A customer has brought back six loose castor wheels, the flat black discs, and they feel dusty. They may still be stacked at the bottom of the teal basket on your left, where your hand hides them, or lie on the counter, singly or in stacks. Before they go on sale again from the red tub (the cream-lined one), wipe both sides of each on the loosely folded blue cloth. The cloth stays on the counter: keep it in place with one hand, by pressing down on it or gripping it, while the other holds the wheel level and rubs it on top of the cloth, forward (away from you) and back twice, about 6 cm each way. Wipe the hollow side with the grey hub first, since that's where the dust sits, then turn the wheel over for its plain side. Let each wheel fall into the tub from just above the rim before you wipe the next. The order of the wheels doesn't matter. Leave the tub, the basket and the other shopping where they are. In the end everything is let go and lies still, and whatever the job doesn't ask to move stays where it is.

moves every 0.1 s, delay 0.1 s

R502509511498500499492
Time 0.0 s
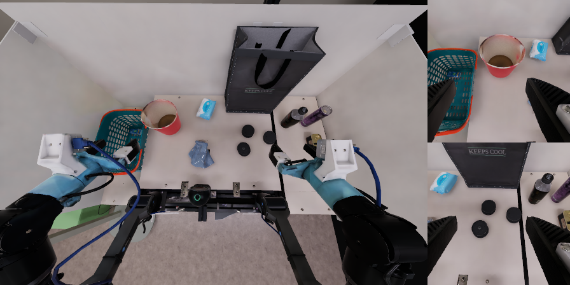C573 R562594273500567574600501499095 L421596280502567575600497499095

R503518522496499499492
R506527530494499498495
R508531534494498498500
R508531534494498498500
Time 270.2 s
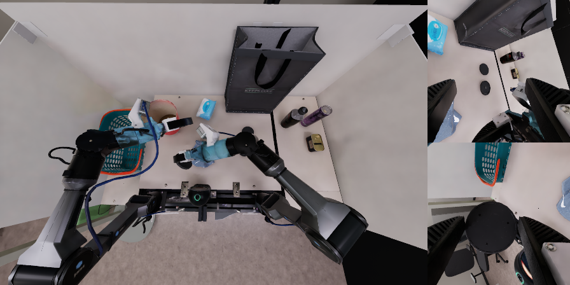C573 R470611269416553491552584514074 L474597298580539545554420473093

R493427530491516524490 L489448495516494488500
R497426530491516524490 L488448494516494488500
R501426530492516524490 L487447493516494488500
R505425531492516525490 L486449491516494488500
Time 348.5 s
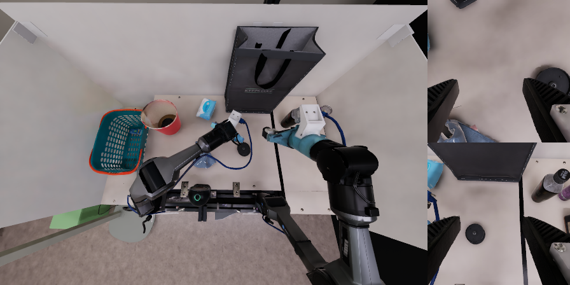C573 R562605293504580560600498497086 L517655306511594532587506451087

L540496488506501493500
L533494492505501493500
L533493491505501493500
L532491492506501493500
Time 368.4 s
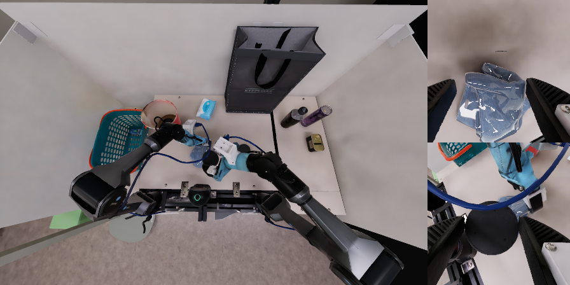C573 R494629270437575519550522584074 L480665294532595503594469484094

R494533496506491487490 L503506500
R495532497506492488490 L501504499501500500460
R495530498505492489490 L501503499500500500460
R497520500504495493490 L500503499500500500465
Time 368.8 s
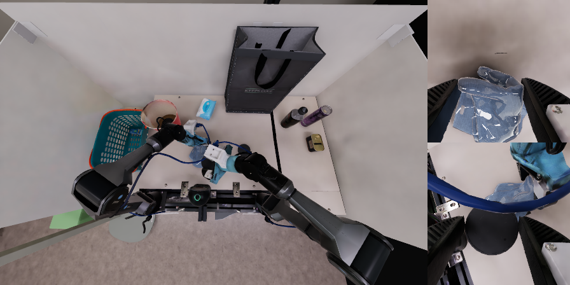C573 R492639268446583515543511590074 L480666294532595503593468484070

R497518500504496494490 L500503498500500500476
R497516500505496495490 L500503498500500500476
R497516500504496495490 L500503498500499500476
R498514500504496495490 L497503502500502500490
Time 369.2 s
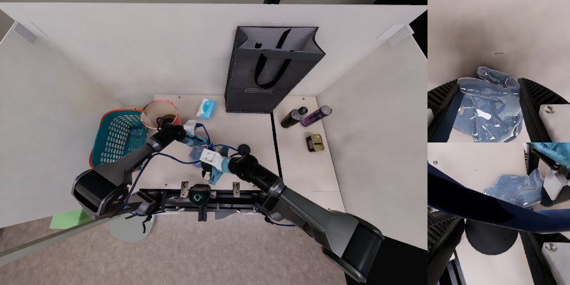C573 R491645267451586514538506592074 L480666294533594504593468484070

R498512500503497496490 L495503504500503500490
R497510500503497497490 L494504506499505500490
R497510501503497497490 L493504507499505501490
R498510501503497497490 L495505505499503501490
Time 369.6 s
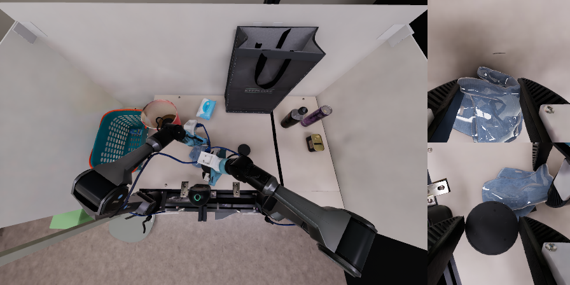C573 R491648266455588513535503594074 L481665295534594502592467479070

R498509501503498497490 L498506502
R498507501503498498490 L499506500
R498505502503499499490 L499506500
R498502503 L498506501
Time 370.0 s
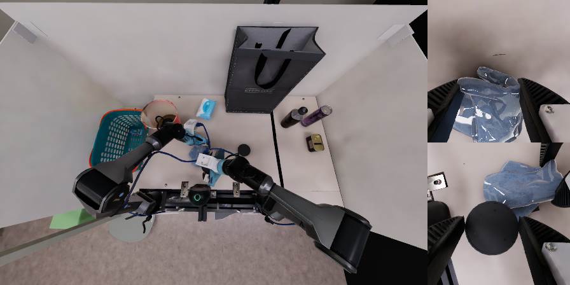C573 R491651265458590513532501595074 L480666295534594502592467478070

R498501503 L498505501
R499501502 L498506501
R499501502 L498506501
R499501502 L498505501
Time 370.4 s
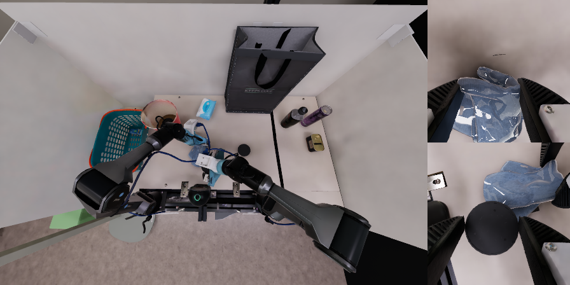C573 R490651265458590514532501595074 L480666295534594502592467478070

R499500502 L498505501
L498505501
L498505501
L498505500
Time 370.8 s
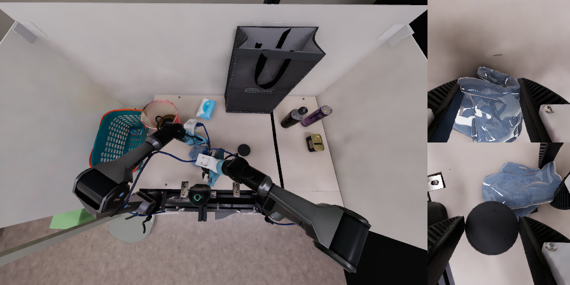C573 R490651266458589515532500595074 L480666295534594502592467478070

L498505500
L498505501
L498505500
R500508501 L498505500
R501515501 L498505500
R501519501 L498505500
R500519500 L498505501
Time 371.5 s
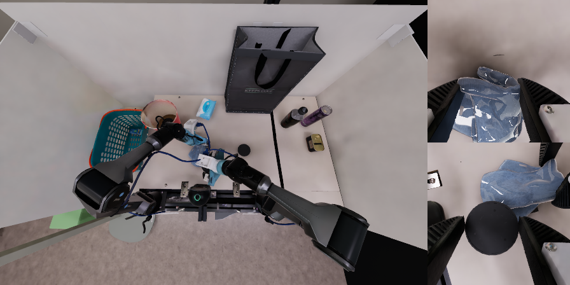C573 R491655266458590515532499595074 L481666295534594502592467478070

R499515501 L498505500
R499511501 L498505500
R499507501 L498505500
R499504501 L498505500
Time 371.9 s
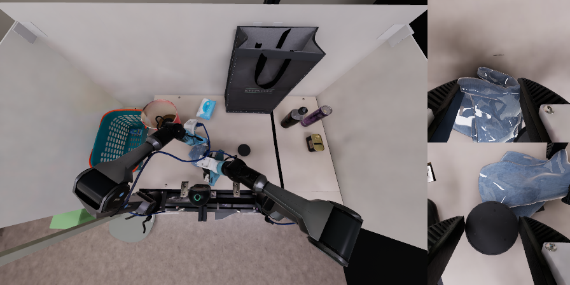C573 R491659266458589515532499595074 L481666295534594502592467478070

R501502510 L498505500
R503500520 L498505500
R505496532 L498505500
R506493542 L498505499
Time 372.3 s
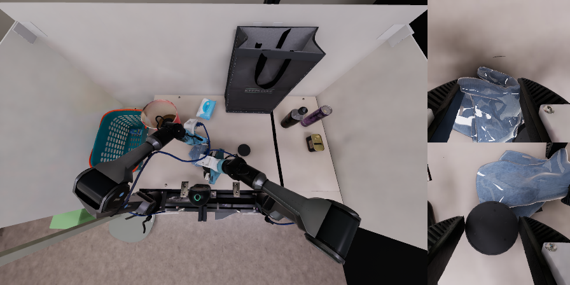C573 R491659270458589514531499595074 L481666296534594503592467478070

R504494534 L498505497
R503496528 L498505497
R502497525 L498505497
R500499511 L497505497
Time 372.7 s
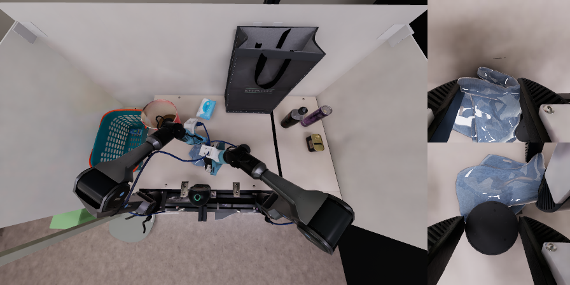C573 R493658277458590513530501595074 L481666297535594504592467479070

R498500498 L498505495
R495504482501502502490 L498505494497501501490
R494507469 L498505494497501501490
R495506471 L498505494
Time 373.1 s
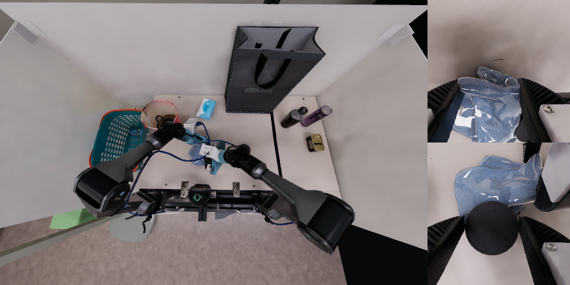C573 R492658275456589516533499595074 L481666297534594504592467478070

R497506472 L498505495
R498505475 L498505495
R501502491 L498504495
R505501507 L498504495
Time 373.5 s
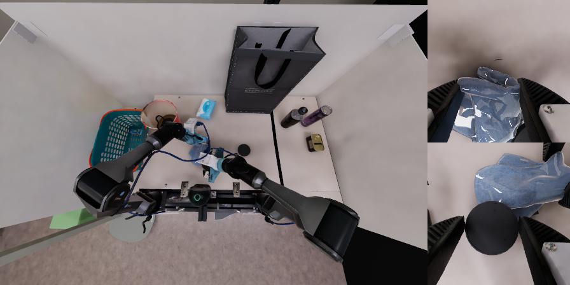C573 R490659268456589516532499595074 L481666297534594504592467478070

R507496526 L498505495
R507493537 L498505495
R505494531 L498504495
R503496526 L498504495
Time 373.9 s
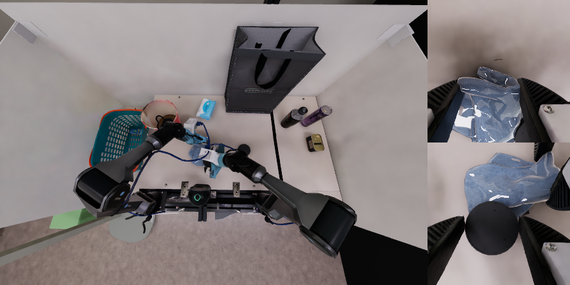C573 R492658276457589514531500595074 L481666297534594504592467478070

R502497523 L498504494
R499499509 L498504494
R497500497 L498505494
R496503488501503501490 L498505494
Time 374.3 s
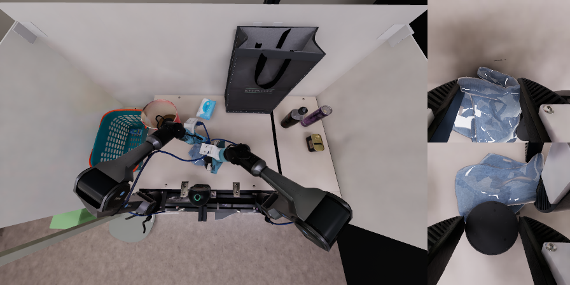C573 R493658278457590513530501595074 L481666297534594504592467478070

R495504482501503501490 L498504495
R496504478 L498504495
R497505477 L498504495
R498505480 L498504495
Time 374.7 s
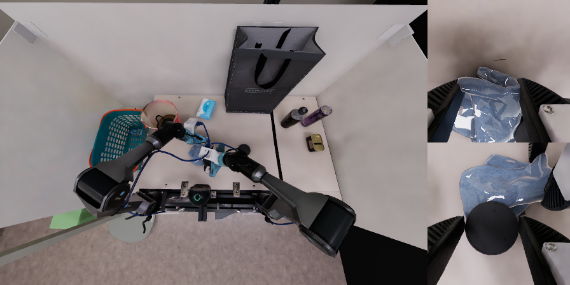C573 R491659273457589516533499594074 L481666297534594504592467477070

R500504486 L498504496
R501503487 L498504495
R501503487 L498504495
R501503486 L498504496
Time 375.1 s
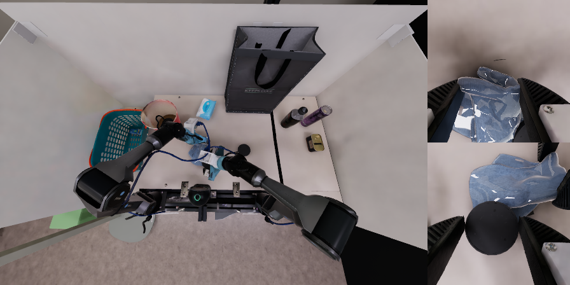C573 R490659271456588516533499594074 L481666297534594504592467477070

R501503486 L498504495
R501503486 L498504495
R502503489 L498504496
R502502493 L499504495
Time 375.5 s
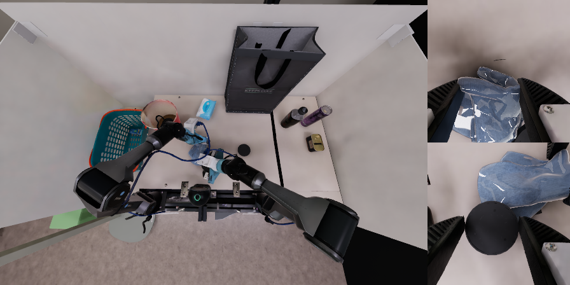C573 R490660267457589516533500594074 L481666297534594504592467477070

R502501496 L498504495
R502500497 L498504496
R502500497 L498504495
R502500497 L499504495
R502500498 L498504496
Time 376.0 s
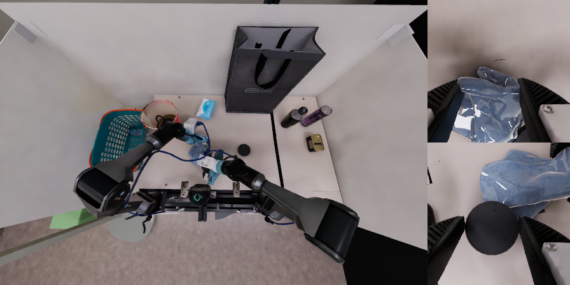C573 R490660267457589515533500594074 L481666297534594504592467477070

R502500499 L498504495
L498504495
L498504496
L498504495
L498504495
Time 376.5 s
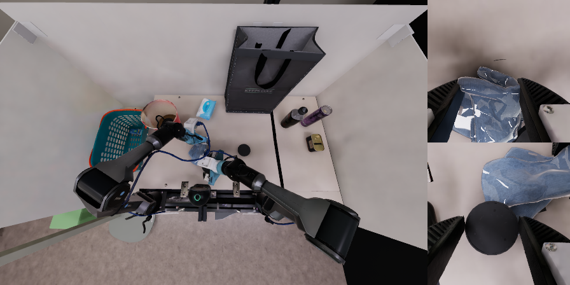C573 R490660266457589515533500595074 L481666297534594504592467477070

L498504496
L498504495
R499499502 L498504495
R498499505 L498504496
R498500506 L498504495
R497500506 L498504495
R497500506 L498504496
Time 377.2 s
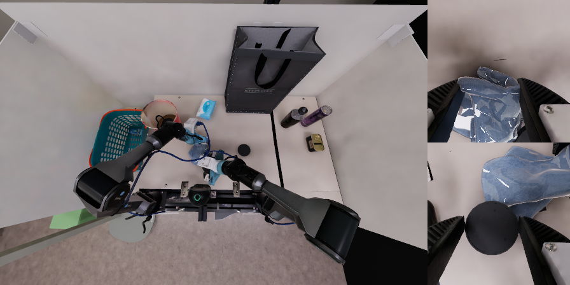C573 R491660266457589515532500595074 L481666297534594504592467477070

R497500505 L498504496
R497500505 L498504495
R497500504 L498504496
R497500504 L498504496
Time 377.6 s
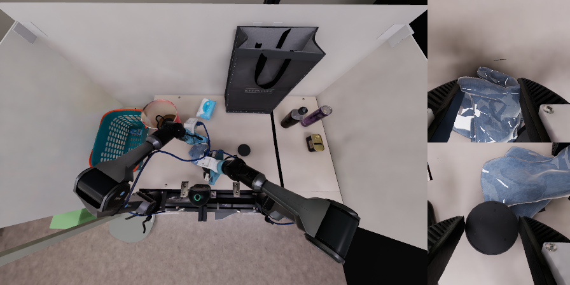C573 R491660267458589515531500595074 L481666297534594504592467477070

R497500504 L498504495
R497500504 L498504495
R498500503 L498504496
R498500503 L498504495
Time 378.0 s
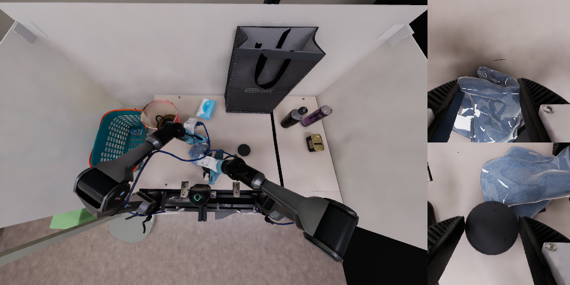C573 R490660267458590514532501595074 L481666297534594504592467477070

R498500503 L498504495
R499500503 L498504496
R499499503 L498504496
R499500503 L498504495
R499499503 L499504495
R499499503 L499504495
R499499502 L499504495
R499499502 L498504495497499501490
L499504495497499501490
L499504495497499501490
L499504494497499501490
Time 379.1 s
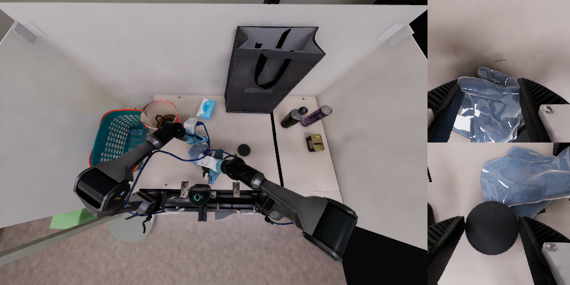C573 R490660267457589514532500595074 L480666297534594505592468476070

L499504494497498501490
L499504494497498501490
R503498498 L499504494497498501490
R505497496 L499504494497499501490
R505491495 L499504494497499501490
R506487495 L499504494497499501490
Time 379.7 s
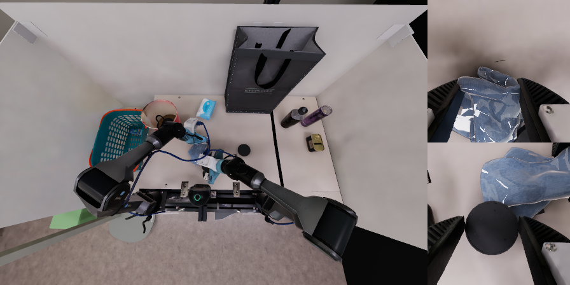C573 R490660268457589516533499594074 L480666298534594505592468477070

R505483493 L499504494497499501490
R503482491498498499490 L499504494
R504488489497498498490 L499504494
R506495487497497497490 L499504494
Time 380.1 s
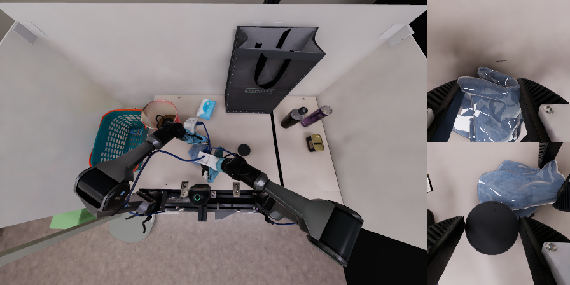C573 R489654270455587518534498594074 L480666298534594505592468478070

R507499487497497497490 L499504494
R507501487497497497490 L499504494
R507500487497498497490 L499504494
R506500487497498497490 L499504494
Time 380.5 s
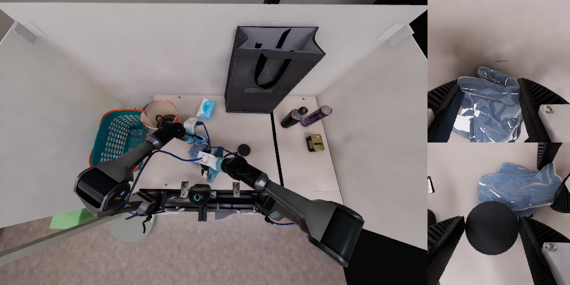C573 R489654269456588518534498594074 L480666298534594505592468478070

R505501489497498498490 L499504494
R503501492 L499504494
R502501495 L499504494
R501501497 L499504494
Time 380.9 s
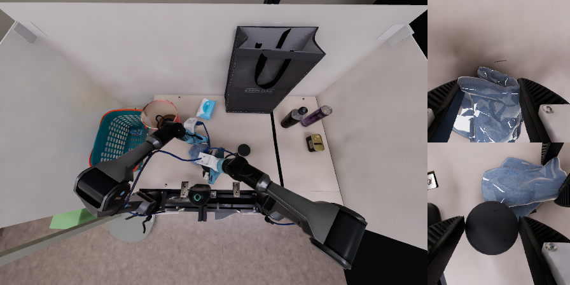C573 R491653268457589516533499594074 L480666298534594505592468478070

R500501498 L499504494
R500502498 L499504494
R500501498 L499504494
L499504494
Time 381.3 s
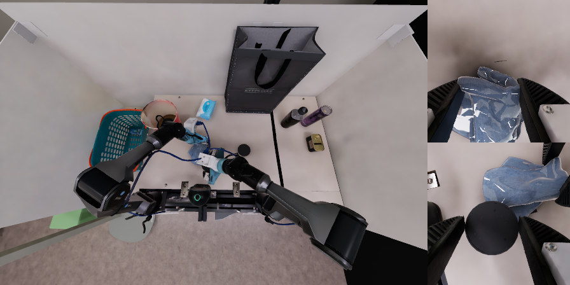C573 R491654267457589515532500595074 L480666298534594505592468478070

L499504494
L499504494
L499504494
R498505502 L499504494
R497511504 L499504494
R496514505 L499504494
R496516506 L499504494
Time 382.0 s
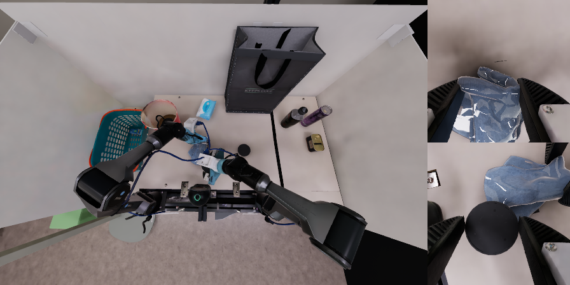C573 R490655267457589514532500595074 L480666298534594505592468478070

R497513505 L499504494
R498510504 L499504494
R499508503 L499504494
R499506503 L499504494
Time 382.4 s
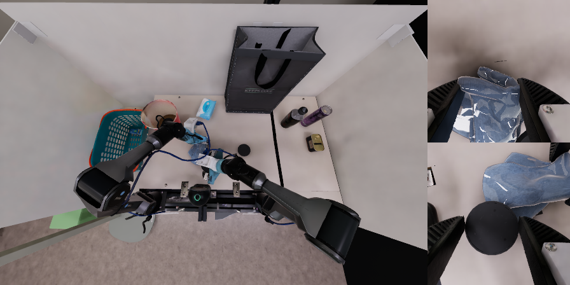C573 R490658267457589514532500595074 L480666298534594505592468478070

R501504513 L499504494
R503502522 L499504494
R505498535 L499504494
R506494543 L499504494
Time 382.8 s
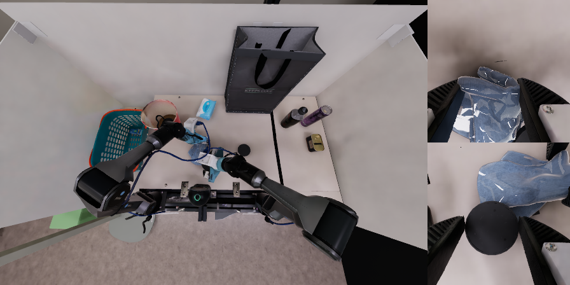C573 R490659272457589514531500595074 L480666298534594505592468478070

R504495534 L499504494
R503498529 L499504494
R503500525 L499504494
R501503509 L499504494
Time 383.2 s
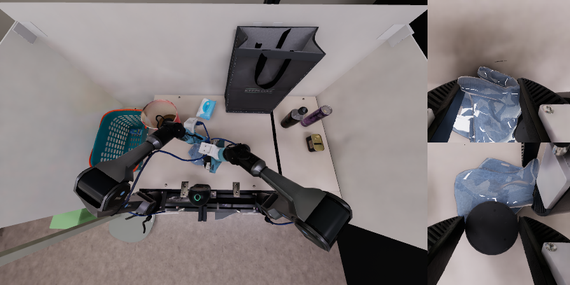C573 R492657281456589514531500595074 L480666298534594505592468478070

R498504494 L499504494
R495508477 L499504494
R494510465 L499504494
R496510470 L499504494
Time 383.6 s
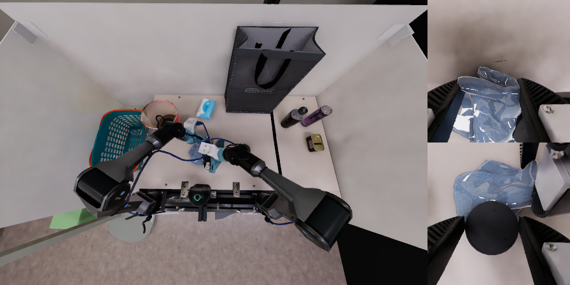C573 R490657276455588515532500595074 L480666298534594505592468478070

R498509476 L499504494
R498507481 L499504494
R501503498 L499504494
R504501513 L499504494
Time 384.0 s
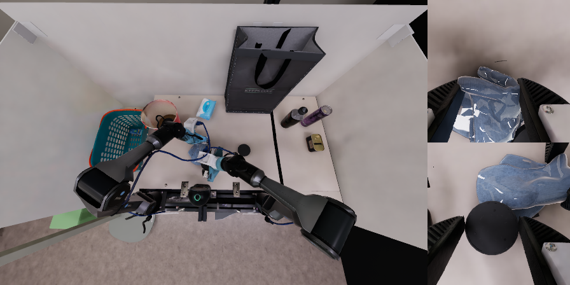C573 R489659269456589514532501595074 L480666298534594505592468478070

R507497531 L499504494
R508494542 L499504494
R506496534 L499504494
R504499529 L499504494
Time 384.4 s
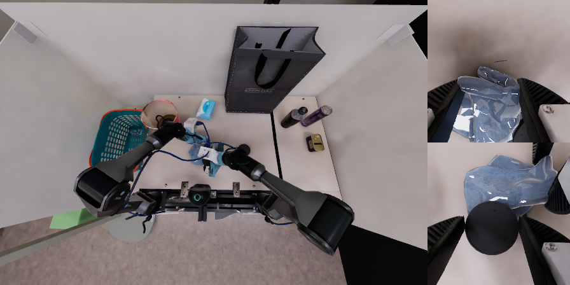C573 R491657278456589514531500595074 L480666298534594505592468478070

R503501525 L499504494
R501503509 L499504494
R498504495 L499504494
R496507485 L499504494
